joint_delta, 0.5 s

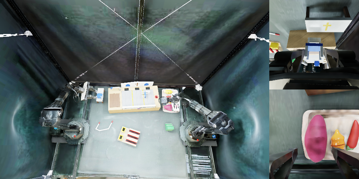R joints -54 -10 40 1 59 -53, 210 -315 82, 0 -1 -100, 100 -2 0, 65. L joints 92 -8 40 -49 68 -65, 271 320 139, 0 -70 -71, 100 0 0, 41. Camera -198 29 1249, 43 -2 -90, 2 -100 3

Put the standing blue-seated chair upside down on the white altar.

R500500500500500500501 L501532526470465542459
